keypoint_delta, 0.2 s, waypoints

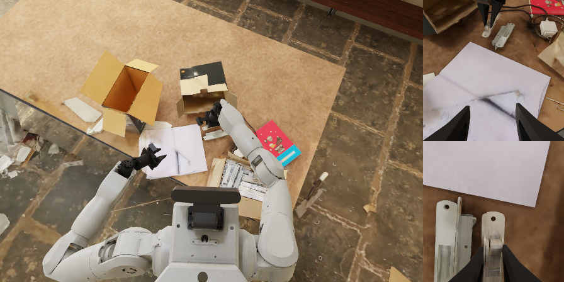R 2 1377 627, -31 95 -8, -37 -4 93, 18. L -239 1240 406, 66 53 54, 64 -2 -77, 45. Camera 1447, 1 93 36, 100 -1 0

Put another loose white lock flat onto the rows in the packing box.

R512442506493499521507501487 L500501499502500498496500505
